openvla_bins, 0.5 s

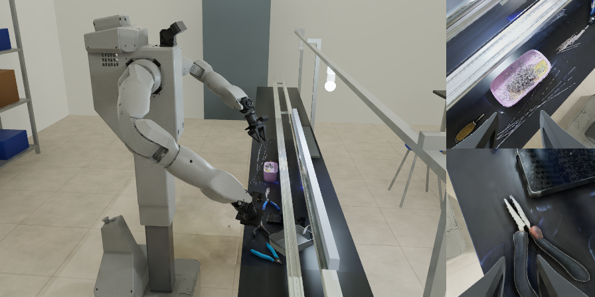R 131 310 1606, 30 57 76, 87 17 -46, 31. L 209 -47 2133, 40 90 -17, -77 23 -60, 41. Base. Head 0 57. Camera 880, 0 -94 -34

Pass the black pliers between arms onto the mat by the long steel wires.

128 138 132 128 128 129 88 128 128 128 128 128 128 114 128 128 128 128 128
